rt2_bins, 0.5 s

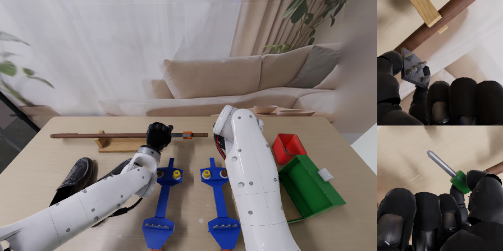R 563 -129 143, 28 56 -78, -54 76 35, 15, tips -6 -138 198, 11 -158 198, -4 -124 120, -5 -129 104, 21 -117 96. L 604 91 110, 55 -26 -79, 82 0 57, 30, tips -19 137 204, 3 170 193, -4 128 108, 4 136 94, 15 128 80. Camera 161 -10 622, 70 1 -72, 0 -100 -1

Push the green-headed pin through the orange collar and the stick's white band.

0 163 174 143 157 117 137 255 128 128 128 128 128 128 128 128 128 128 128 128 128 128 128 128 128 128 128 128 128 196 128 128 128 128 128 128 128 128 128 128 128 128 128 128 128
